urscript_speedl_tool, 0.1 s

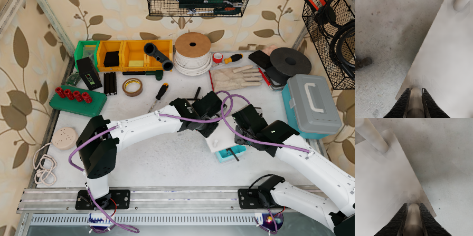R 229 718 328, 9 87 49, 99 -2 -14, 12. L 91 714 368, 34 87 35, 69 2 -73, 12. Camera 840, -3 87 49, 100 4 0

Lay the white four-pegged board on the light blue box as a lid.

speedl(in_tool([0.000, 0.000, 0.000, 0.00, 0.00, 0.00]), a=5) # right
rq_move(255) # right
speedl(in_tool([0.000, 0.000, 0.000, 0.00, 0.00, 0.00]), a=5) # left
rq_move(255) # left
